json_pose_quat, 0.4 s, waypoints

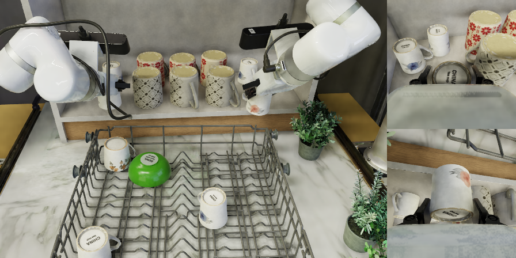R 109 -194 173, 68 16 -72, -23 97 0, 58. L 170 199 171, 85 -14 -50, -17 -99 0, 58. Camera -619 48 601, 80 -8 -59, -9 -100 1
{"right": {"position": [0.109, -0.194, 0.173], "rotation": [0.375, -0.106, 0.920, 0.042], "gripper": 0.058}, "left": {"position": [0.170, 0.199, 0.171], "rotation": [0.041, 0.864, -0.074, 0.497], "gripper": 0.058}}

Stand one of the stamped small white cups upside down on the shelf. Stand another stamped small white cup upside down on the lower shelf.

{"right": {"position": [0.125, -0.205, 0.172], "rotation": [0.380, -0.081, 0.921, 0.036], "gripper": 0.040}, "left": {"gripper": 0.040}}
